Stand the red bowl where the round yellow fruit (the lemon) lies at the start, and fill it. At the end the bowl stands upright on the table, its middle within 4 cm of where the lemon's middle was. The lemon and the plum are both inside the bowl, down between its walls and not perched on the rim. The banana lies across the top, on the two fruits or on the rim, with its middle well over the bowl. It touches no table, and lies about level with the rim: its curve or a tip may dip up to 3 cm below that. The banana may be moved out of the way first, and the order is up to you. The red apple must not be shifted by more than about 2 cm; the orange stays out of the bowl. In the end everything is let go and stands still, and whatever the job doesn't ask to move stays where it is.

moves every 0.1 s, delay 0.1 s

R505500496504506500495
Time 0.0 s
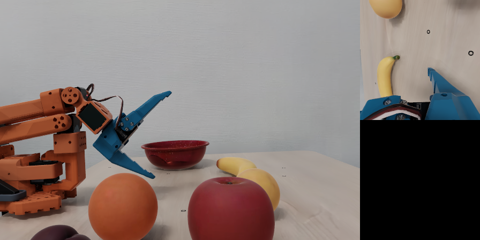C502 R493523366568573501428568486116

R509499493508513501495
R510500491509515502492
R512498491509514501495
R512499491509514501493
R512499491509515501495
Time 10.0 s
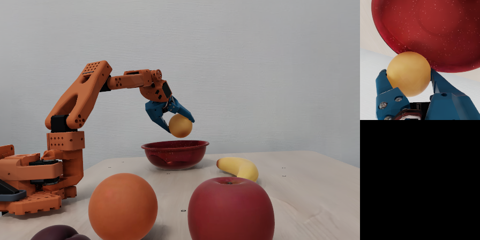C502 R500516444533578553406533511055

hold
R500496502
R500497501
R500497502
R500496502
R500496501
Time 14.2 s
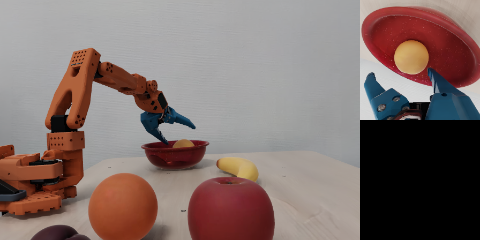C502 R496517438532579552406534507069

R494494489492486493495
R494501488490486493493
R494501489490486493495
R493500489490485494493
R493500489490485494495
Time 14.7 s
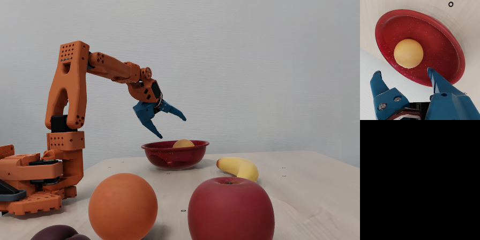C502 R493515432529583547414545475060

R493501488491485494493
R494501488491485494495
R494500488491485494493
R495500488491485494495
R496500488491485495493
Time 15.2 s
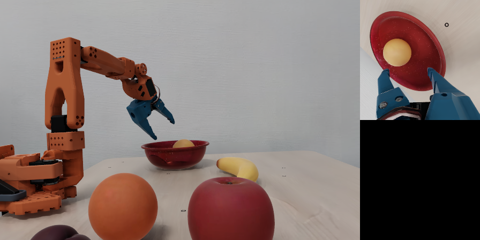C502 R489515427526587541432547444051

R496500488492487495495
R497500492495492497500
R499502494497494498495
R498504494496493498500
R498505494496493498500
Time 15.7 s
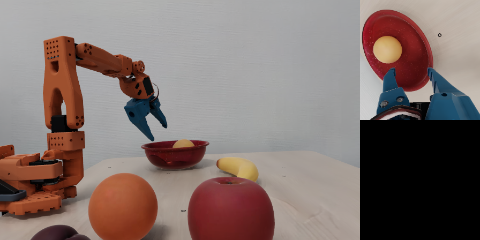C502 R488516423524590537445544428043

R499504494497493498500
R499503496498496499500
R499501500
R498500501500498500500
R498500501
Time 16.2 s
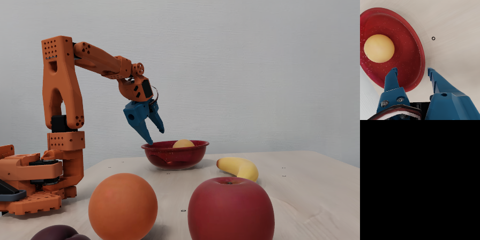C502 R487517421523591534451541423043

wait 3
R501506502
R502512505
R502517506499499500500
R503521505
R503518505
R502514504
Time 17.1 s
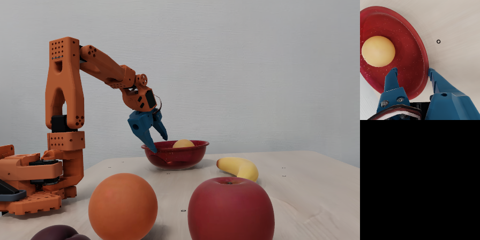C502 R489524424524590536451543424043

R502508504499500500490
R502503504499500500490
R503498505500500500477
R502498506500500500482
R502499504500499500473
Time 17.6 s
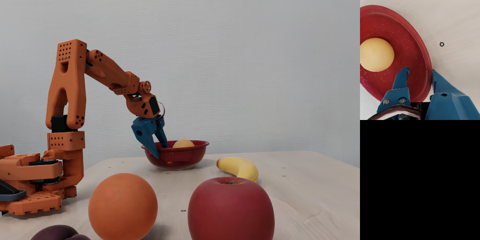C502 R490526426523591535451542423019

R502498504500500500481
R501498502500500500492
R500498501
R501488503504500498500
R503479504506500496500
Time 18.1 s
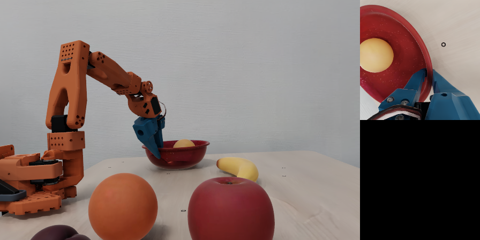C502 R490526426523591534451541423003

R504467501505501497499
R507454500505502497499
R518460495507507495499
R527477483506512496499
R525486482504512497499
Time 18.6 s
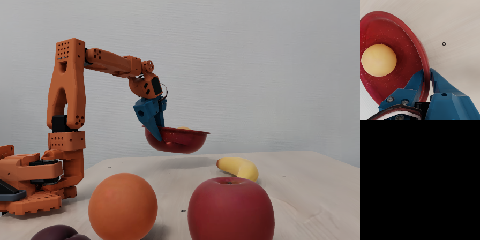C502 R495516422525592531444540427002

R522488481504512497500
R523490477504513497500
R520490479504512496500
R519490478504512496500
R521490475504513496500
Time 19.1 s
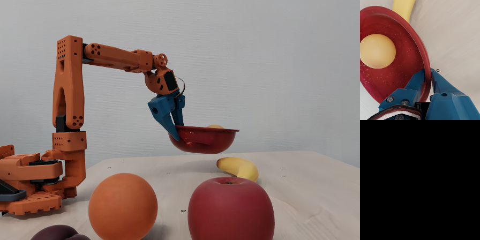C502 R504515409531592525430539441002

R519490478504512495500
R516490477503512495500
R516489473503513495500
R515490476503512495500
R513491475503512495500
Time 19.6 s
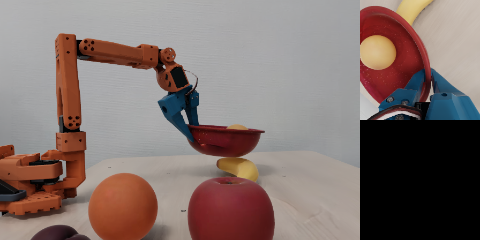C502 R511515395535592517418539459002

R513490470502514495500
R511490475502512494500
R508490475502511494500
R508491469501514495500
R508490474501512495500
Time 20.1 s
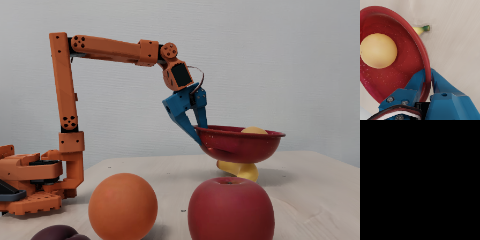C502 R514515381539592509411540478002

R505491474501512495500
R503492469501514495500
R504491474501511495500
R502490474500511494500
R500490469500514494500
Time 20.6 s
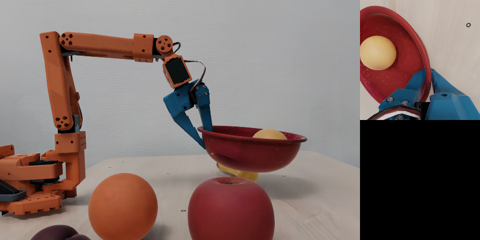C502 R514515367540592501408540497002

R500491475500512494500
R499492478500510494500
R498492477500511494500
R498492478500511495500
R500492484499507495500
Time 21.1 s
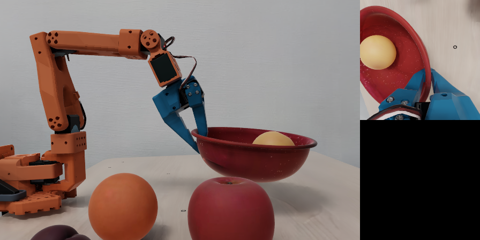C502 R511515355539592493410540516002

R501496490499504494500
R502500493499503495500
R502499494499503495500
R503499495499502495500
R503499495499502496500
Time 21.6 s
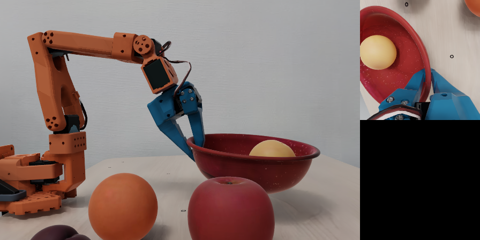C502 R509518352539592491411540521002

R503498495499502495500
R503499495499502495500
R503498496499502496500
R504495497499501496500
R504494497499501496500
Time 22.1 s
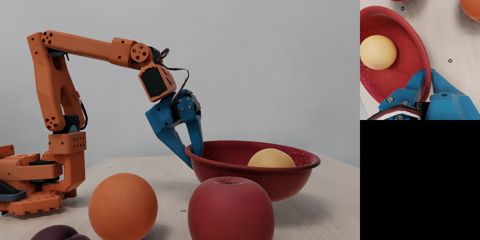C502 R509520350539591490412541523002

R504494498499501496500
R504494498499501496500
R504494498499500496500
R504494498499500496500
R504494498499501496500
R504494498499500496500
R504494498499500496500
R505494498499501495500
R505494498499500495500
R504494499499500496500
R504494499499500496500
R504494499499500496500
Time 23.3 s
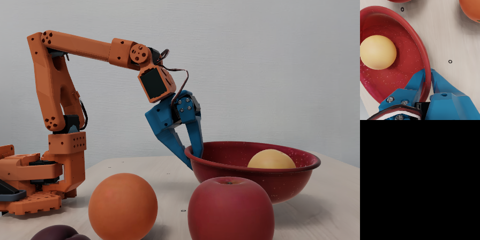C502 R509520350539591489412541523002

R504494498499501496500
R504493498499500496500
R504493498499500496500
R504493498499501496500
R504493498499501496500
R504493499499500496500
R505493499499500496500
R505493498499500496500
R504493498499500496500
R504493499499500496500
R504494499499500496500
R505501497497498494500
R505508495495495493500
R504511495495496494500
R504511496496498494500
R504506497497499494500
R504501498498500495500
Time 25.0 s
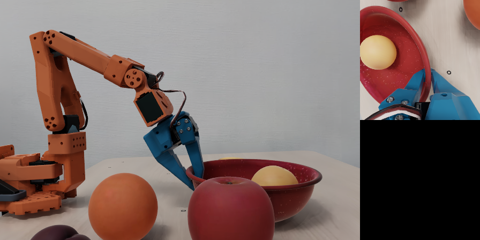C502 R509527349546588487413548515002

R502502499499500497500
R501503499
R500502499499500498516
R499501499500500499516
R497502499500501499525
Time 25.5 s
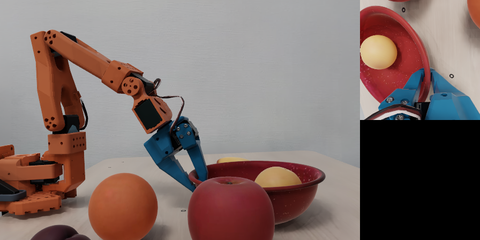C502 R510528349550585486416552514013

R495503500500501499517
R488486502500500499510
R482468505
R486462494497500502505
R492463483495499505500
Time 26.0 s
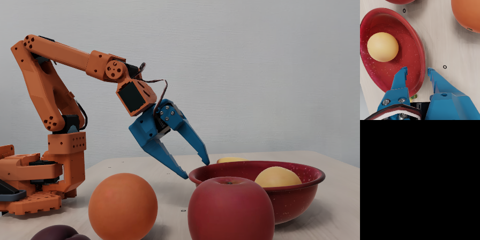C502 R504518349548586485414550512031

R493477472493500506511
R490494467492499510510
R489500470494499510506
R487500471496499510511
R483500470497498512510
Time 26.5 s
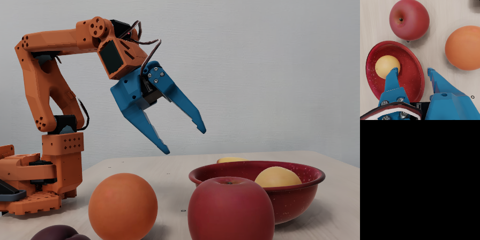C502 R499512334536590476408538503045

R482500469497498511507
R480501471498498511511
R477501473500497511510
R476500473501497510506
R485501484501499506500
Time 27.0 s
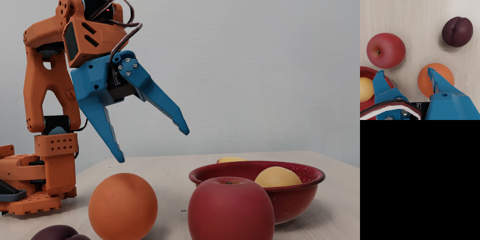C502 R488512319519595475402518495060

R483501486502499506510
R475501482503497508510
R474501480503498507507
R482500486502498505500
R487506491502499503506
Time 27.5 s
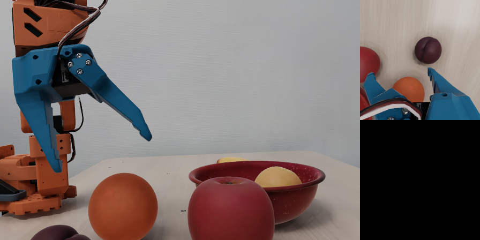C502 R478512311510597479401508490070

R488510493502499503506
R489511495502499502500
R492509495502500502500
R493508497
R494507497501499501500
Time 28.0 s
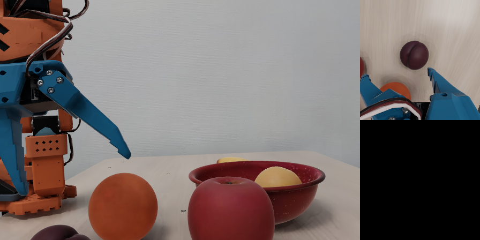C502 R473516309506598483401504489075

R495505496501499501500
R494507498
R496505499
R500500499500499500500
R502499500
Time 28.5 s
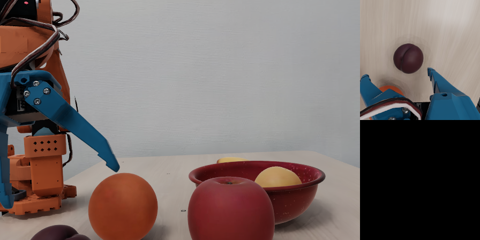C502 R471518308505598483401503488075

hold
hold
hold
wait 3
R500510499
R499520498
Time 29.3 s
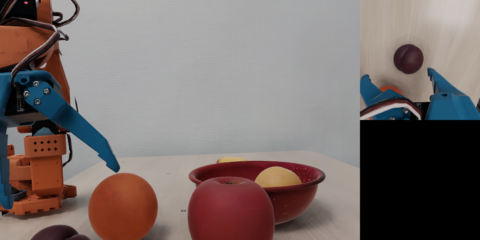C502 R471519307506598482401503488075

R499526498
R500525497
R501521497
R501518499
R502511500500499500491
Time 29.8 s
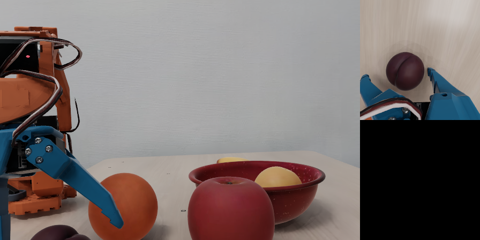C502 R472530305505598482401503488075

R502505501500499500491
R504502501500498500477
R505502502500497500482
R506501501500497500465
R504501501500498500472
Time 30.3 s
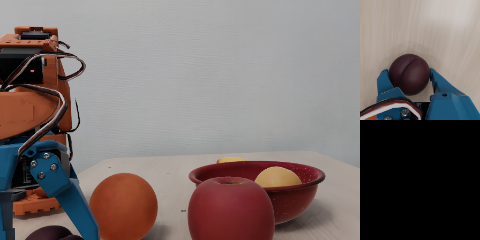C502 R473531306505598483401503487053

R503501502501498500460
R502501502501499500460
R502486501500499500460
R502472501
R505459500498498499490
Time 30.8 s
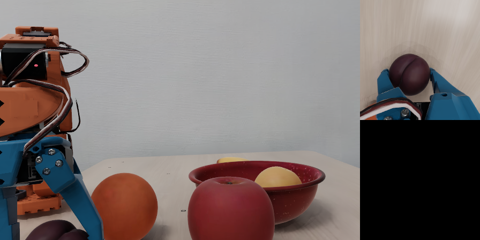C502 R473528307504599487401502485053

R508449501496497498490
R519465506496492498490
R529483510497488498490
R528490512499489499490
R527494514499489499490
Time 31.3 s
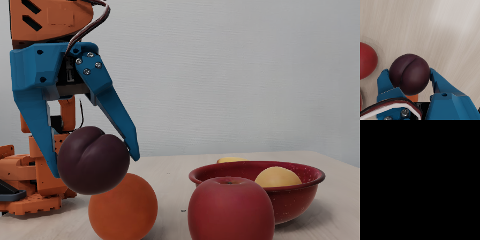C502 R483511310509598482405504470053

R529499518500488499490
R527499518500489499490
R526499519500488499490
R527499523500487499490
R524500522500489499490
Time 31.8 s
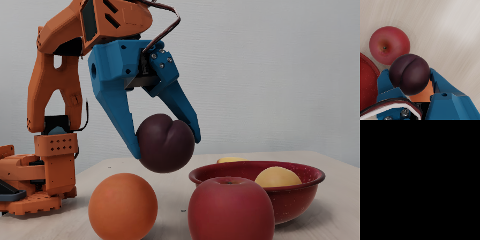C502 R498511320514598485414504450053

R522499523500489499490
R522499526500488499490
R522499527500488499490
R520499528500488499490
R517499529500488499490
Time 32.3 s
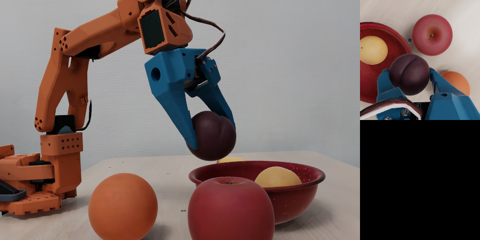C502 R509511333518598488426506433053

R515500526500489499490
R510499517500493499490
R507501514500495500490
R507502515501495500490
R506503515501495501490
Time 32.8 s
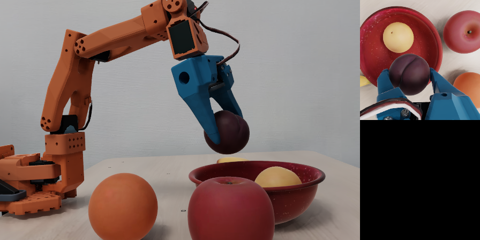C502 R514512343519598492437506423053

R505502511500496500490
R504501509500497500490
R503501508500497500490
R504501508500498500490
R503500508500498500490
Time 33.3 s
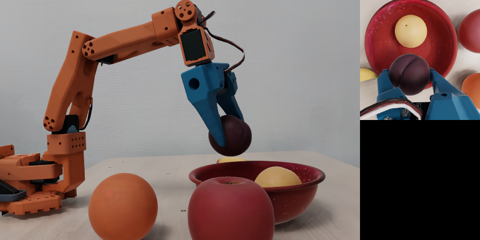C502 R516513347519598493441506419053

R502500505
R501500501
R500500498
hold
hold
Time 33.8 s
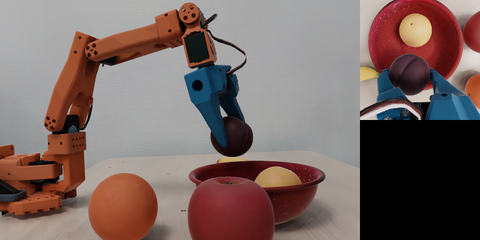C502 R516513348518598494442506419053

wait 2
R500510499500501500490
R500522499
R498528499501501502490
R499527499
R500523500
R499520501501500502490
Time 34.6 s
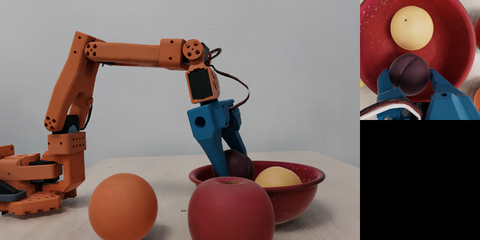C502 R517525348517598494442505419053

R499514500
R499510501
R499504500500501500514
R498502499500501500507
R498502498500501501510
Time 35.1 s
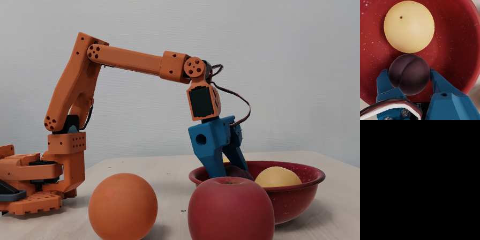C502 R516530348516599495442505419060

R498502497500502501505
R495484499
R493466501
R503466512501507495500
R511475522503512493500
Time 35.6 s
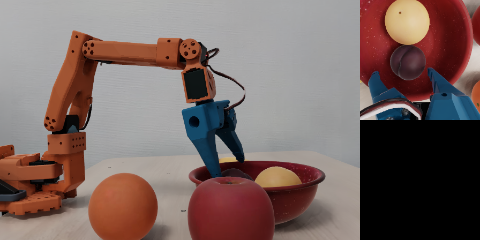C502 R515521349516599495435506424064

R512488531504512494500
R514497532506513493500
R513500534506513493496
R511501535507513494500
R506500520504507497500
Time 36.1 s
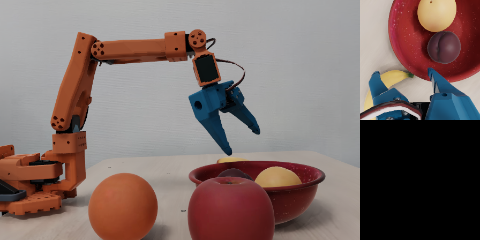C502 R522517365527596499420522445062

R504500521505506497500
R506500531508512496500
R504501522505506497500
R502502522505506498500
R502502531509510497500
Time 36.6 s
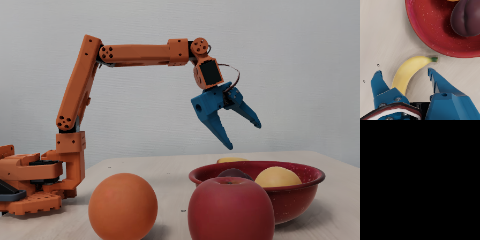C502 R524517376533594504413532461061

R501502524506505498500
R499501521506505499495
R499502525508509499495
R499501526507506499500
R499505518505504499500
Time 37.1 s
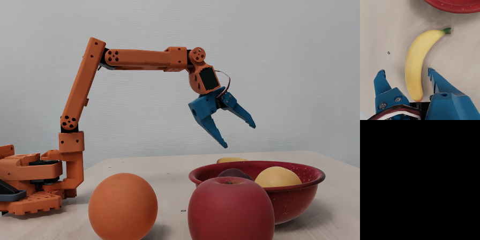C502 R524517389537592511410538478057

R499509513504503499500
R497511510503502501500
R497509509502502501500
R498508507
R498507506501501501500
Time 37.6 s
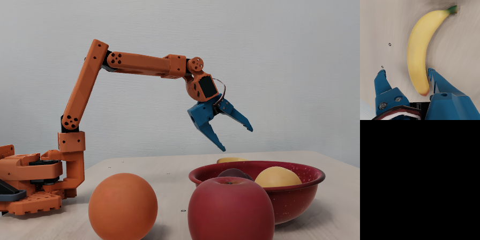C502 R524520395539591515410542484057

R498508506502502501500
R498506504
R499503500
R501500498500501500500
R500500498
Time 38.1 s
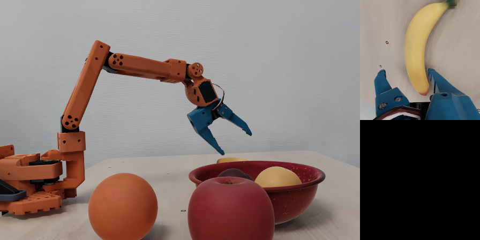C502 R524521396539591516410542486057

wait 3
R503509499
R506516499500502500500
R507521500
R508521500
R508517500
R507513499
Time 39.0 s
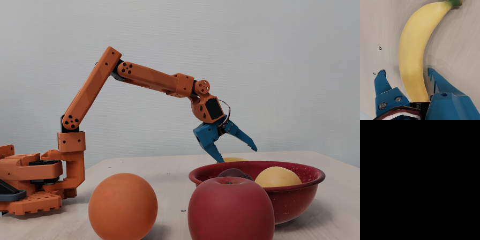C502 R527531396539591515410541487057

R506507500500501500488
R506503500500502500488
R506502499500502500476
R506502499500501500482
R505502499500501500468
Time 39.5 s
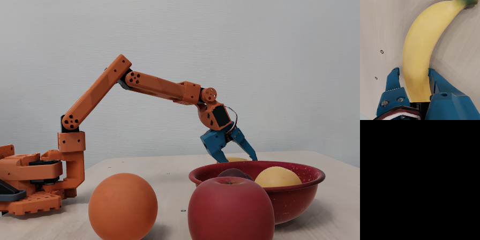C502 R531532397541590515410542489034

R504501499500501501474
R501501499499501501469
R500501498500501501469
R500487498500501500469
R500472499501500498490
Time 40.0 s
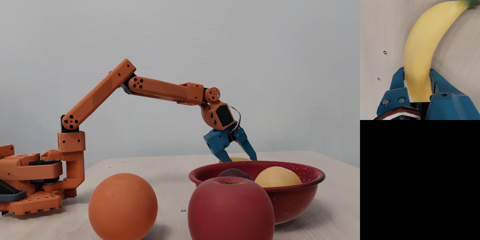C502 R531532397538591514409540489032

R502459496502501494490
R505445494504502490490
R506460481503507493490
R506480470501510497490
R505488468500511499490
